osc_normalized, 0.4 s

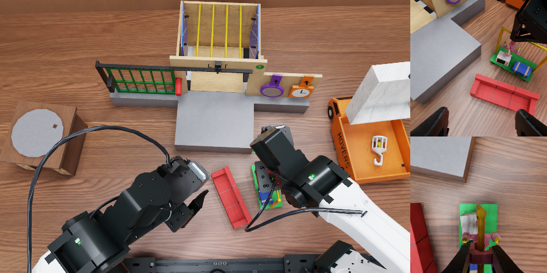R 223 -124 122, 37 3 -93, 16 -99 3, 18. L 169 53 221, 50 -58 -64, -76 -65 0, 51. Camera 32 31 893, 33 0 -94, -2 -100 0

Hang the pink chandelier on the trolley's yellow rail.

[0.000, 0.000, 0.000, 0.002, 0.000, 0.004, 0.22, 0.000, 0.000, 0.000, 0.000, 0.000, 0.000, -0.06]
